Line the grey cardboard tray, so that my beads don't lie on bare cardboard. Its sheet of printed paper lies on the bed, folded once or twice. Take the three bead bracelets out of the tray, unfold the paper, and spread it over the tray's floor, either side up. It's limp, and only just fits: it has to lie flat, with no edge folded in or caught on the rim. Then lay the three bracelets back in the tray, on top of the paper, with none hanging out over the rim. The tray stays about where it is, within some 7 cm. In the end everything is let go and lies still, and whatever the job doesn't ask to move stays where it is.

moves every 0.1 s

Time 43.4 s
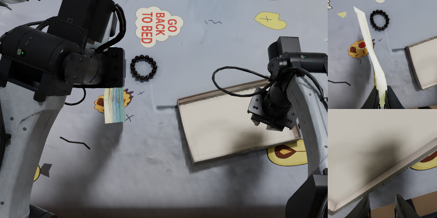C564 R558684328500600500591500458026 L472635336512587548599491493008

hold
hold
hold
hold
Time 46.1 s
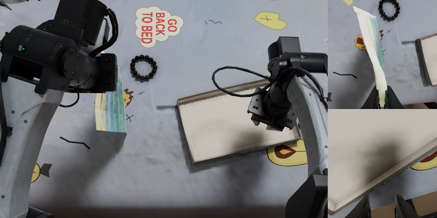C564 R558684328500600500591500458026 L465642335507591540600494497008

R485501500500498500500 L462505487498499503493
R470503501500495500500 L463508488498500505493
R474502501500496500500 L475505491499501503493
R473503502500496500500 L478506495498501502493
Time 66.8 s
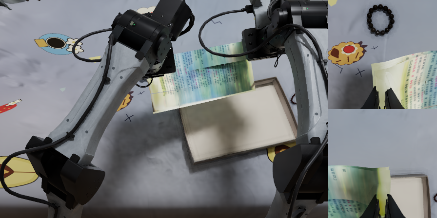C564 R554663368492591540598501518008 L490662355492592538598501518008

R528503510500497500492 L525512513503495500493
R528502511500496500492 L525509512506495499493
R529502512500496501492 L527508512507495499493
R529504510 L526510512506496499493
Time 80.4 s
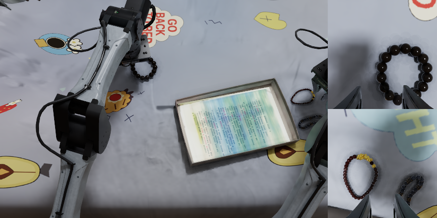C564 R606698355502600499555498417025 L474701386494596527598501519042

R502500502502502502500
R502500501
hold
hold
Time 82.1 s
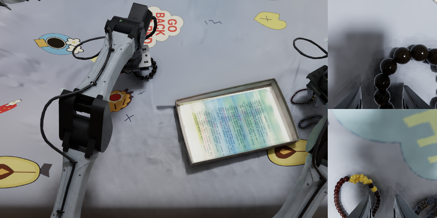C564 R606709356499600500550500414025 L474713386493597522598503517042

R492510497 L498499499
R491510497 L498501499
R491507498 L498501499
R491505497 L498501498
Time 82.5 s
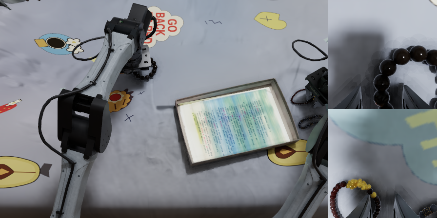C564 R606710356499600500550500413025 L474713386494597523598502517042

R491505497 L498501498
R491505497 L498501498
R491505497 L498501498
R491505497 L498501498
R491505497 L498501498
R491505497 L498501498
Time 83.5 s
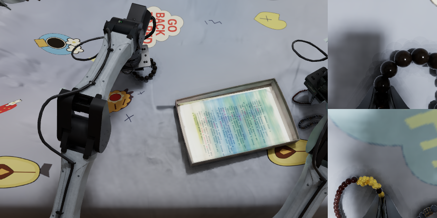C564 R606710356500600501550501413005 L474713387494597523598502517014

R492504497498498501500 L500501498499501500487
R492504497498498501500 L500501498499501500487
R492490497498498501496 L499488498
R492476497498498501496 L499475498
R493457500 L501457503505500499490
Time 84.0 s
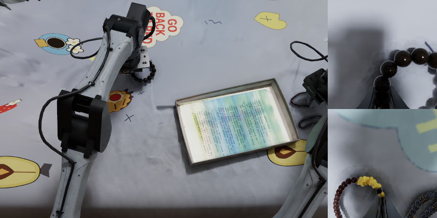C564 R604708354498600496550498414005 L473710384493598519599504517014

R500440509503499498496 L504443511512500497490
R503455511505499498496 L502454508510500497490
R504479510504500498496 L502459507510500498490
R501498504 L502464506509500498490
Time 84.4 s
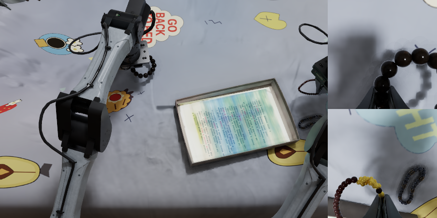C564 R604695355499600499551500414005 L474706385494598521599503517014

R500500503 L502465506508500498490
R501498503 L502467504507500498490
R501495503 L502469505507500498490
R500496502 L502472505507500498490
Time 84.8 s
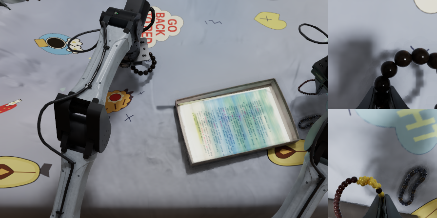C564 R604695356499600499550500414005 L474702386495597524599501517014

R500498501 L502477504506500498490
L502486502504500499490
L501497501
L500505500
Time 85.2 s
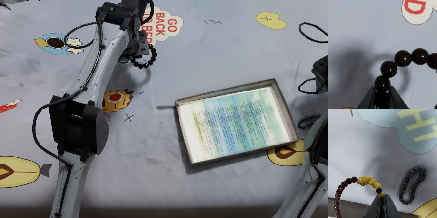C564 R604694356499600500551500414005 L474696387496595530599498517014

L500508499
L500508498
L500508498
L500508498
L500506498
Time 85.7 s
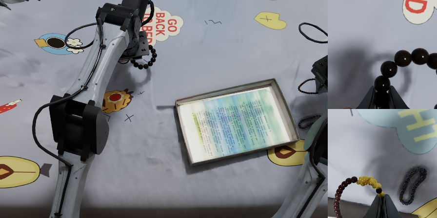C564 R604694356499600500551500414005 L474697387496596529599499517014

L500504499
L500504499
L500504499
L500504499
L500504499
L500504499
L499503499
L499502500
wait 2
R488500496500497500496 L511502489497500500490
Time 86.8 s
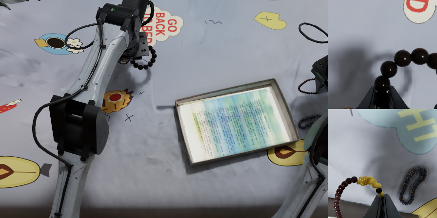C564 R604695356499600499551500414005 L474697386496596528599499517014

R475500491500494500496 L521502478495499500490
R476498489500494500496 L519501480496499500490
R474486489503493498496 L525496476496499499490
R473481488505493498496 L526488474497498498490
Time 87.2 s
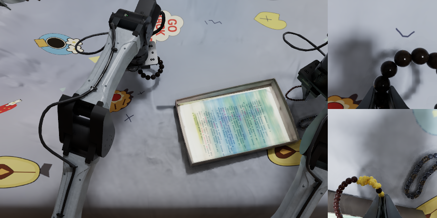C564 R596699353498600495556497417005 L480702379494598520599503516014

R466482483504491498496 L529485470497497497490
R474485488504493499496 L523482477500497497490
R474488487503493499496 L525480477500497496490
R473490486503492499496 L526481474499496496490
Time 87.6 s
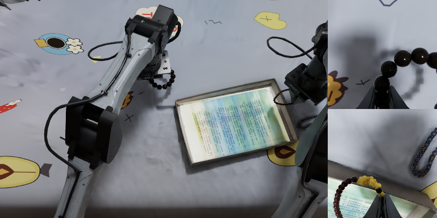C564 R586697349498600496562498421005 L488702372494599516599504517014

R466491482503491499496 L529483469497496496490
R474489488504492499496 L524484475498497496490
R479496489504494499496 L526484475498497496490
R481505489503495499496 L527484473498496496490
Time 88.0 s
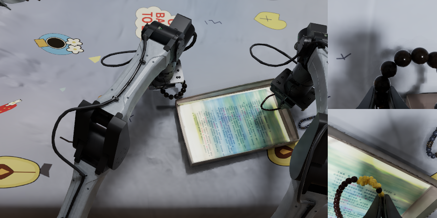C564 R577698346499600497568499426004 L496702363493599510598505517014

R477512485502494500496 L530483469497496495490
R483506488502495500496 L526483477499497495490
R492505492503497499496 L527483475498497495490
R499507496504499499496 L528483473497496494490
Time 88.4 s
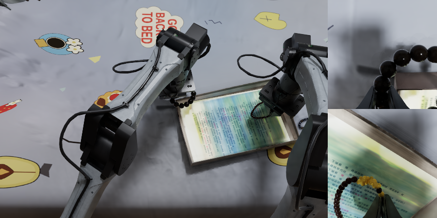C564 R572703343499600497571499430004 L502702355491599506598508520014

R499512495 L535483469497497494490
R499508494 L533484475498498493490
R499505494 L536489473497499493490
R499504496 L535495471495498493490
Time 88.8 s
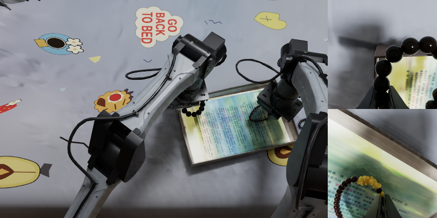C564 R572708343499600498571499430004 L511700347493600502598507520014

R499506496 L536499469494497494490
R499504495 L528514477496497495490
R499501495 L520530486497497496490
R499499495 L507528491496497499490
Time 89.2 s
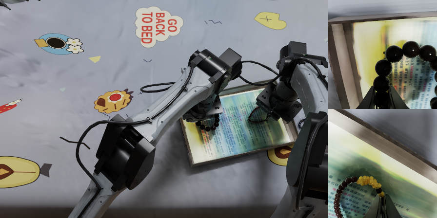C564 R572709343499600498571499430004 L520706340495600499598505519014

R499499496501499500521 L501515493497497499490
R499498496501499500521 L502511496499497498490
R501484496501499500514 L501509495
R502467496 L499507494497499499490
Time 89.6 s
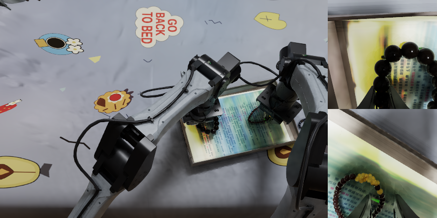C564 R572709341499600496571498430024 L520709340497600500598503521014

R503466500 L498506494497499500490
R516460508507506498514 L498506494497499500529
R527460505506512498515 L499506494497500500529
R525468503505512498507 L500504495497499500520
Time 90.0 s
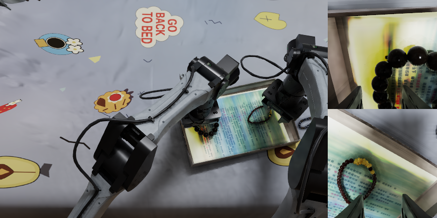C564 R574700341498600496568498427039 L519710339496600498598504521042

R533474502505517498500 L502487499
R538480499504520499500 L502474500
R534483500504517499500 L506474504
R533491500503517499500 L505471505503500496518
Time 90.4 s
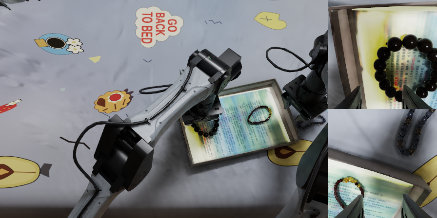C564 R585696341499600499554500416039 L519703338496600497598504521047

R532497499501517499500 L500469500503500497518
R533500499501518499500 L499465500503500496509
R534505497500518500500 L491462495506501497500
R533508497500518500500 L483458491508502498500
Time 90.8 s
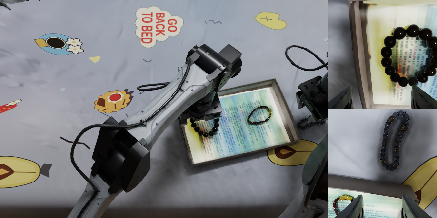C564 R593696340499600500540500408039 L517697336496600496598505521060

R531508498500516500500 L476458486508502500500
R522505499500512500500 L472461485510503500500
R514501502501507500500 L471468486511503500500
R509499504501504499500 L471474487510503501500
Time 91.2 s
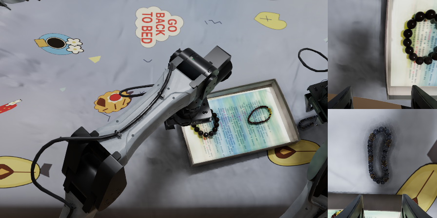C564 R598698339498600498531499405039 L509687329496600503598503521060

R508499504501503499500 L477478491508503501500
R507500503 L481481493507503502500
R507500502 L484484495507503501500
R506500501 L486485497507502501500
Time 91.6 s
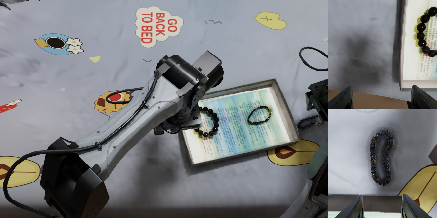C564 R599697339499600499529499404039 L503683326495600507598504520060

R505500500 L488485497506502500500
R503500500 L490486499506502500500
L490487499506502500500
L491487499506502500500
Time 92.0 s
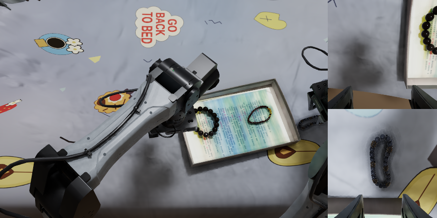C564 R599697340499600499528500404039 L500682324495599509598503519060

L490487498505502500500
L492487499505502500500
L494489501505502500500
L496491502504502500500
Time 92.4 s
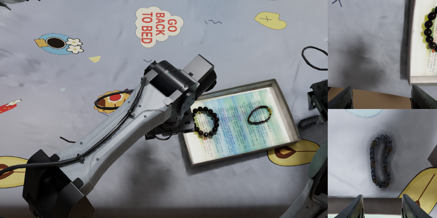C564 R599697340499600499528500404039 L499680323495599510598503519060

L497492502504501500500
L497492502504501500500
L497492502504501500500
L498493502503501500500
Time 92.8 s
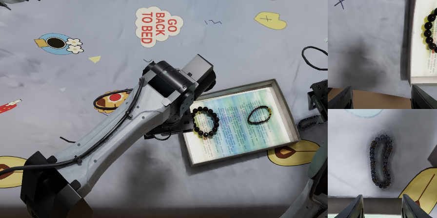C564 R599697340499600499528500404039 L498679323495599512598503519060

L499496502
L500498501
hold
hold
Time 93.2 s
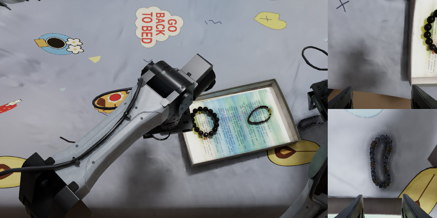C564 R599697340499600499528500404039 L498678324494599514598503518060

R503511502
R505520503
R505525502
R501521496
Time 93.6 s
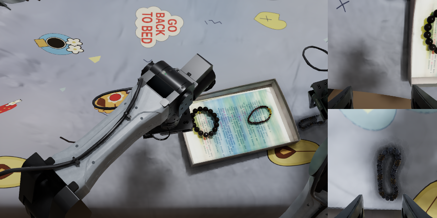C564 R602701342500600502528502404039 L498678324494599514598503518060

R497521493497500502500
R497520493
R496521493497500502500
R495520492497500502500
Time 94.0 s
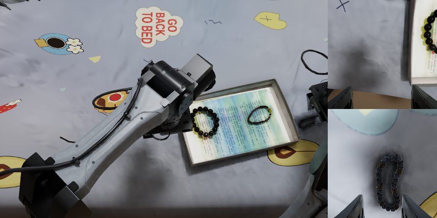C564 R602705343500600502527502404039 L498678324494599514598503518060

R495519492497500502500
R495518492497499502500
R495518493497499502500
R495518492497499502500
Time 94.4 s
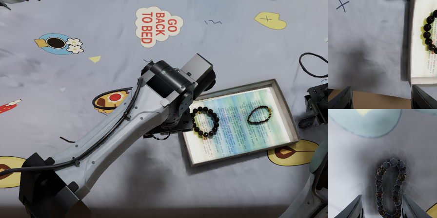C564 R602708343500600502527502404039 L498678324494599514598503518060

R495514492497500502500
R495511492497500502500
R495509493497500502500
R495509493497499502500
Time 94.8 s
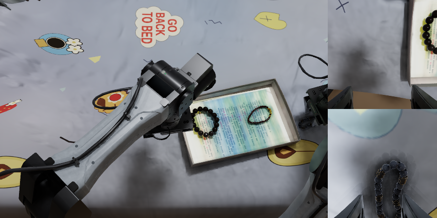C564 R602709343500600502527502404039 L498678324495599514598503518060

R496509493497499502500
R496507494
R497505496
R498502498
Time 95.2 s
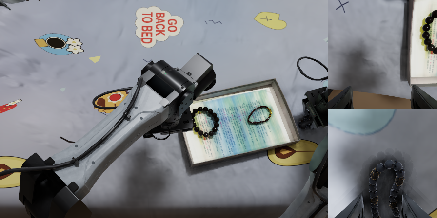C564 R602711341499600500527500404039 L498678324495599514598503518060

R498502498
R498502498500500500461
R498502498500500500461
R498502496499500500487
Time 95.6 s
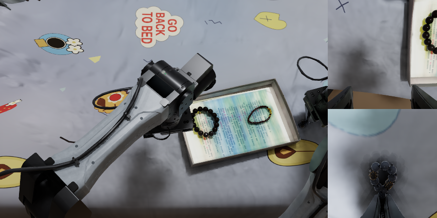C564 R602711342499600501527501404007 L498678324495599514598503518060

R498502495498500500493
R498502495498500500493
R498502495498500500493
R498489495
R498475496
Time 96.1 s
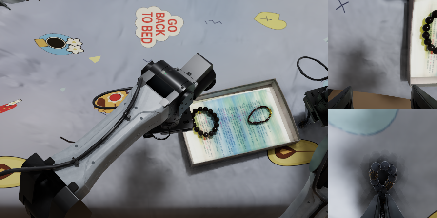C564 R601711340498600498527499404007 L498678324495599514598503518060

R500456498
R505439509504500497493
R508449514507500496493
R507466512508500495493
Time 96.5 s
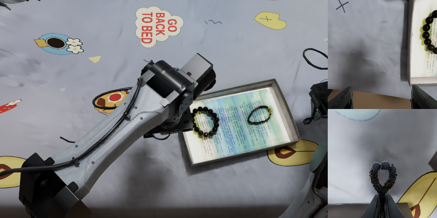C564 R601700340496600496527497404007 L498678324495599514598503518060

R504479507506499496493
R503480505505500497493
R503480505505500497493
R503480506505500497493
R503481506505500497493
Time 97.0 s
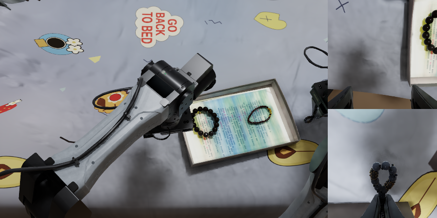C564 R601698341497600497527498404007 L498678324495599514598503518060

R503484505504500497493
R501490502
R500497500
hold
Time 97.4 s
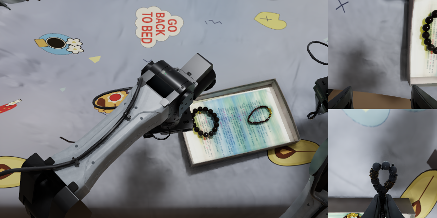C564 R602695341499600500527501404007 L498678324495599514598503518060

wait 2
R485501497500502500493
R471501494500504500493
R472502493499504501493
R466504494499505501493
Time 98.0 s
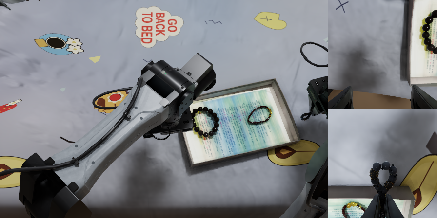C564 R596693340500600501525501403007 L498678324495599514598503518060

R463509492499507501493
R454510489498508502493
R466507493499506501493
R467506492499507501493
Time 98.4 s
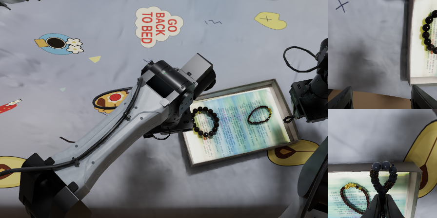C564 R584693337500600501520501402007 L498678324495599514598503518060

R464508491499508501493
R455509489498509501493
R467508492498507501493
R468509491498508501493
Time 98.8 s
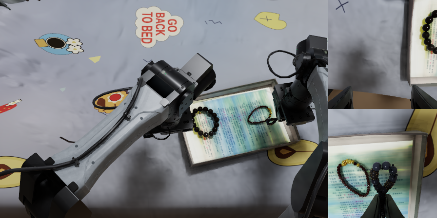C564 R573693335500600501515501401007 L498678324495599514598503518060

R465510489498509501493
R456510487498509501493
R468508491498507501493
R470514491498508501493
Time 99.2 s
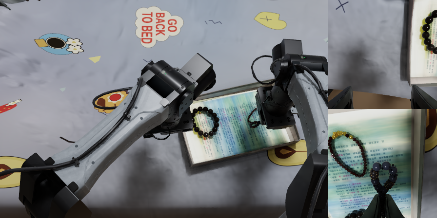C564 R562693333500600502509502400007 L498678324495599514598503518060

R467521489498509501493
R461523487497508501493
R473532488497507501493
R486541491497506501493
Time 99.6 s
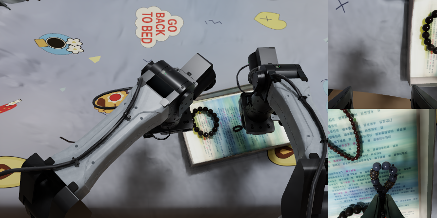C564 R553697332500600503505503400007 L498678324495599514598503518060

R495541490496504501493
R495536489495502501493
R495528490494501501493
R495522490494500501493
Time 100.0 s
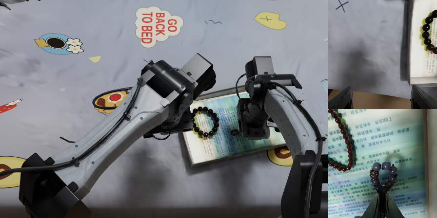C564 R553704332500600505501505400007 L498678324495599514598503518060

R495519491494500501532
R495519490494500501532
R495505490494500501520
R495492490494499501500
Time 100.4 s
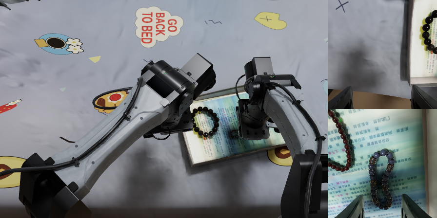C564 R552704330500600502501502400038 L498678324495599514598503518060

R498470493495499501500
R501450501
R513445500504500501500
R524447493505500501500
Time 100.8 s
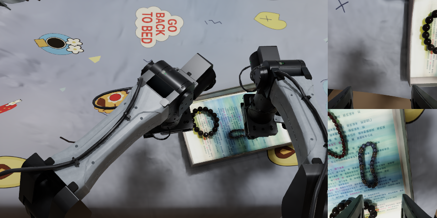C564 R554691326500600497500497400038 L498678324495599514598503518060

R531454487504499501500
R531460487504498500500
R520475493503496500500
R510487499503496500500
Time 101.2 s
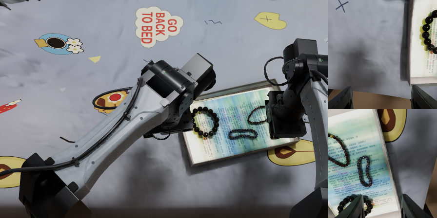C564 R563680322500600499499499400038 L498678324495599514598503518060

R503494501502496500500
R502496501
R502496501
R502496501
